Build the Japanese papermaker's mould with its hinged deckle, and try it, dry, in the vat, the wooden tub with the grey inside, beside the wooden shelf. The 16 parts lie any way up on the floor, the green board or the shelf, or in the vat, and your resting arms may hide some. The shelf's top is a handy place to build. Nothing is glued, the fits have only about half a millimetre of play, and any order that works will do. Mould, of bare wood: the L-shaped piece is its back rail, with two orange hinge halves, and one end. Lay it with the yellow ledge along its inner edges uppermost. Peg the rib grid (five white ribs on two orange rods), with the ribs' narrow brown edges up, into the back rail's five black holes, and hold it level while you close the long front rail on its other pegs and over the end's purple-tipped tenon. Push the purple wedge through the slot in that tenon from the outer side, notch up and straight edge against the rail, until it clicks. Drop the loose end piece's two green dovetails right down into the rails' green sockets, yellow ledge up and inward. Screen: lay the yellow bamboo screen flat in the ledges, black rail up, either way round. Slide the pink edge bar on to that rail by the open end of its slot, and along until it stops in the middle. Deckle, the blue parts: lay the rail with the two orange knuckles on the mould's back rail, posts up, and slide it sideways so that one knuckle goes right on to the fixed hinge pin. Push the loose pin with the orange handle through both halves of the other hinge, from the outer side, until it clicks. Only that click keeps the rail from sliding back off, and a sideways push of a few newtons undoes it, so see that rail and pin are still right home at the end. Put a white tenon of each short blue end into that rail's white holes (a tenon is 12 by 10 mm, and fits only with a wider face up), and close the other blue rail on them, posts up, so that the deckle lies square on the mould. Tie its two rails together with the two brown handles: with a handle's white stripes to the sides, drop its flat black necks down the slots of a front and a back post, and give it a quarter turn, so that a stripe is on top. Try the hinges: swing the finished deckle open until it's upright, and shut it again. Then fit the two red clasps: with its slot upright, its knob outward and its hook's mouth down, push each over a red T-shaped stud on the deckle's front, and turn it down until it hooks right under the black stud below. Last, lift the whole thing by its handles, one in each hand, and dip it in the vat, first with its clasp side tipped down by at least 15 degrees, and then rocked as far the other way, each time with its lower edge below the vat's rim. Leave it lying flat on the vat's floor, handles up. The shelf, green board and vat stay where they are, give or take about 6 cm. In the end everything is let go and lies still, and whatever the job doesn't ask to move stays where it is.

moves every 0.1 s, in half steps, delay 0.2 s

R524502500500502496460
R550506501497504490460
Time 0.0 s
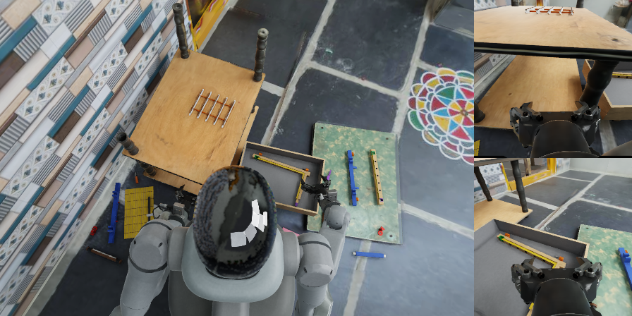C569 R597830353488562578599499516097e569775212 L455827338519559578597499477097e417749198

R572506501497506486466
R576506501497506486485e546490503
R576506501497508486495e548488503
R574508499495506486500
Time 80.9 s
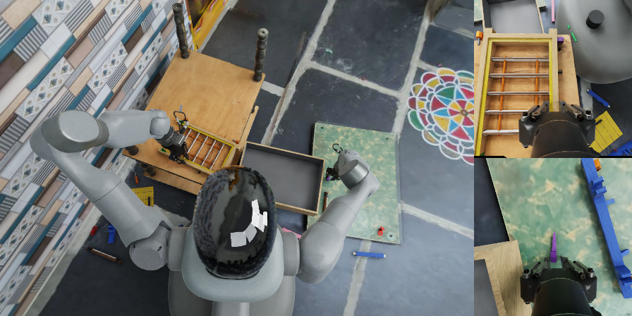C569 R635875361500600500592500461013e608727314 L450791354522597488458499409020e400647317

R496500502500500502488e508502494
R496500502502502502488
hold
hold
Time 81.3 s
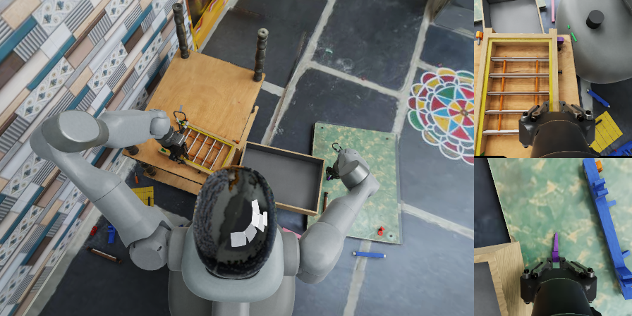C569 R635875362500600500592500462013e609727314 L450791354522597488458499409020e400647317

hold
hold
R500500500500500502514
R500500500500500502507
hold
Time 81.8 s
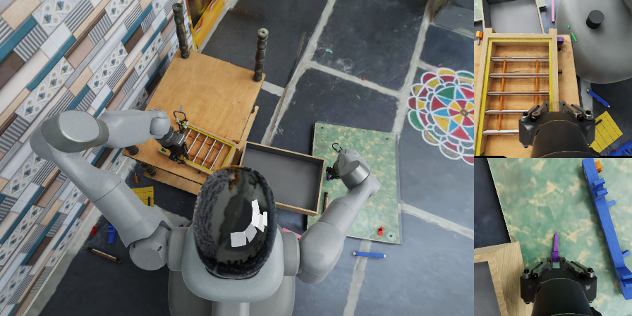C569 R634875362500600500592500462013e609727314 L450791354522597488458499409020e400647317

hold
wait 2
R500498500512500495500
R500498500523500488500
R493498486525500490500
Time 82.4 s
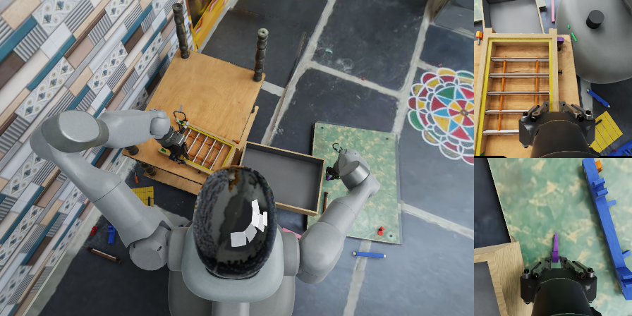C569 R635875364502600505592500462020e611725313 L450791354522597488458499409020e400647317

R489500483526500492500
R493500484514502495480e528488472
R493500486502502500480e515498483
R494498502500500502488
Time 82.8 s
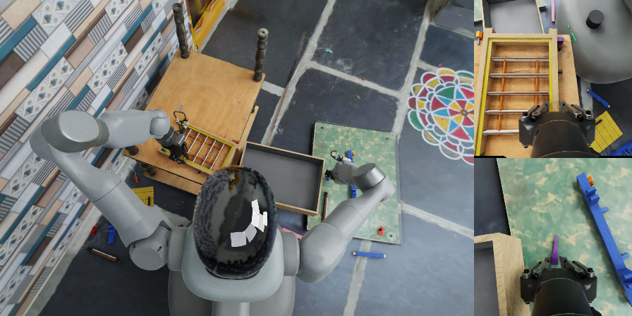C569 R635875362509597521592499462013e617720309 L450791354522597488458499409020e400647317

R498500500500500500488
R500500502500500500488
hold
hold
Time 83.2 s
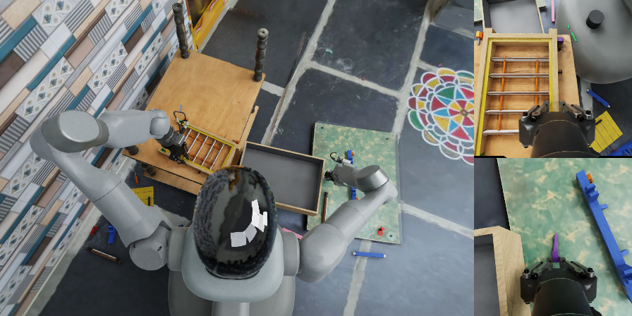C569 R635875362509597521592500462013e618719307 L450791354522597488458499409020e400647317

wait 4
R504476500
R512450499
R545434511504498494490
R567434516507494488490
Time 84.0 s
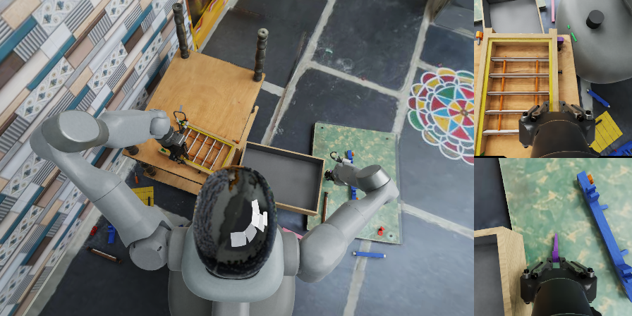C569 R634872362508597521593501462013e619717307 L450791354522597488458499409020e400647317

R573438537511490481490e523468477
R568440554513486479490e515478483
R508438570509486487490
R461436575506488496490
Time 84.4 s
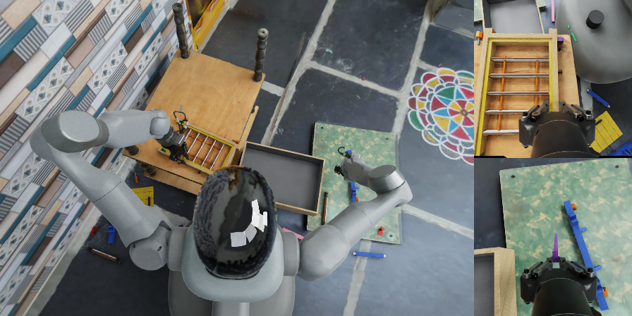C569 R648858370517594528595492470013e623708304 L450791354522597488458499409020e400647317

R424438573504486502490
R420438567504484502490
R411438554502482502490e502470498
R404440540500482502490e506474494
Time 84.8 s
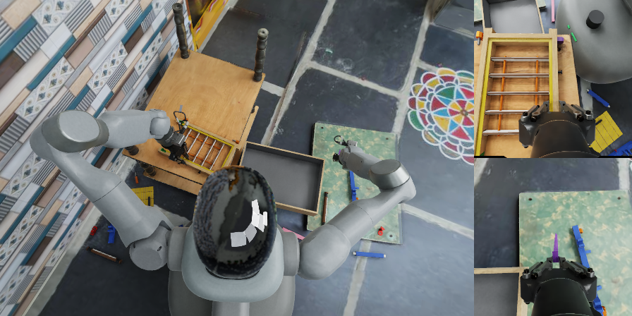C569 R638845384516593533597491478013e623701305 L450791354522597488458499409020e400647317

R411450524500484504490
R425460511498486504490
R432468500498486502490
R454478503500490500490
